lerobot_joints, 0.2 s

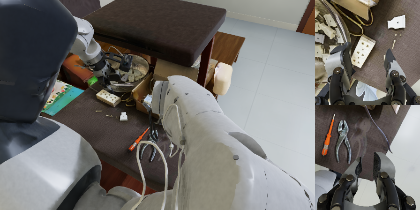R joints 96 -57 -72 -131 61 17 37, 358 -196 140, 39 14 -91, 34 -94 0, 19. L joints -69 -73 65 -102 -32 -26 -31, 450 121 122, 24 -22 -94, -92 -37 -15, 52. Camera -81 -367 714, 62 33 -71, 47 -88 0
{"right_j1.pos": 96.0, "right_j2.pos": -57.4, "right_j3.pos": -72.5, "right_j4.pos": -130.5, "right_j5.pos": 60.8, "right_j6.pos": 17.1, "right_j7.pos": 37.5, "right_grip.pos": 16, "left_j1.pos": -69.5, "left_j2.pos": -73.0, "left_j3.pos": 64.7, "left_j4.pos": -102.1, "left_j5.pos": -31.5, "left_j6.pos": -25.8, "left_j7.pos": -31.5, "left_grip.pos": 43}

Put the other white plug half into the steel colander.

{"right_j1.pos": 96.0, "right_j2.pos": -57.4, "right_j3.pos": -72.5, "right_j4.pos": -130.5, "right_j5.pos": 60.8, "right_j6.pos": 17.1, "right_j7.pos": 37.5, "right_grip.pos": 17, "left_j1.pos": -68.5, "left_j2.pos": -75.8, "left_j3.pos": 61.7, "left_j4.pos": -102.9, "left_j5.pos": -38.8, "left_j6.pos": -21.9, "left_j7.pos": -35.0, "left_grip.pos": 44}
